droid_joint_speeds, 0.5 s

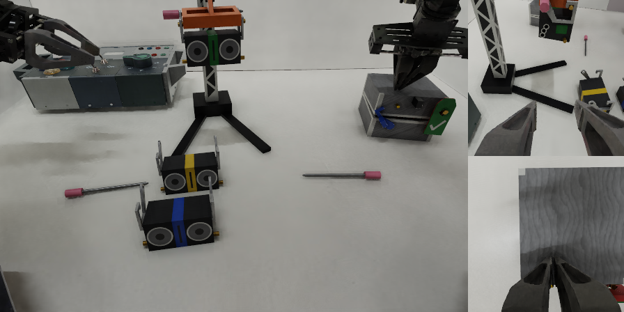R joints 1 9 37 -11 26 22, 380 -293 103, 31 -5 -95, -18 -98 -1, 0. L joints 23 17 36 114 -81 -37, 332 232 178, 15 -92 -36, -99 -16 -1, 35. Camera -108 0 315, 79 2 -61, 1 -100 -2

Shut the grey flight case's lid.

[0.00, 0.00, 0.00, 0.01, 0.00, -0.01, 1.00, 0.00, 0.00, 0.00, 0.00, 0.00, 0.00, 0.47]
